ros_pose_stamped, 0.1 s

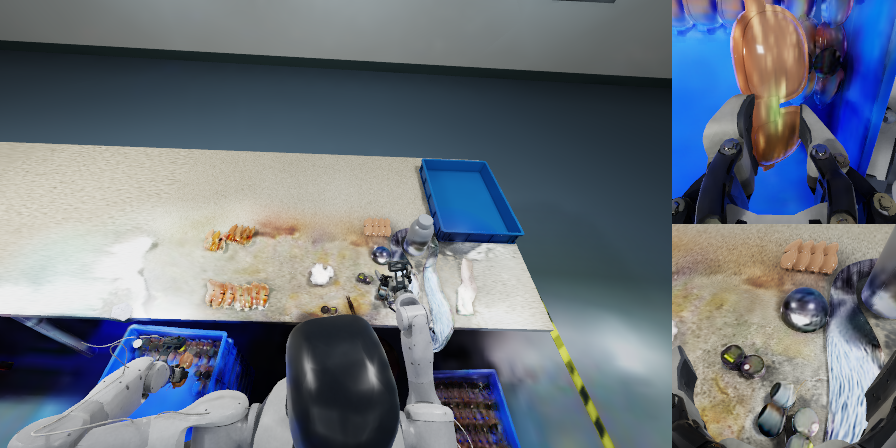R 556 -234 386, 95 16 -27, 17 -99 0, 126. L 183 539 213, 26 0 -97, -1 -100 0, 28. Camera -54 5 1363, 65 -1 -76, 2 -100 3
right_pose: {position: {x: 0.5563, y: -0.2343, z: 0.3856}, orientation: {x: -0.793, y: -0.066, z: -0.604, w: 0.050}}
right_gripper: {position: 0.1262}
left_pose: {position: {x: 0.1828, y: 0.5386, z: 0.2132}, orientation: {x: -0.991, y: 0.003, z: -0.132, w: 0.001}}
left_gripper: {position: 0.0276}

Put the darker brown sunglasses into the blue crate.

left_pose: {position: {x: 0.1714, y: 0.5477, z: 0.1963}, orientation: {x: -0.992, y: 0.002, z: -0.129, w: 0.000}}
left_gripper: {position: 0.0211}
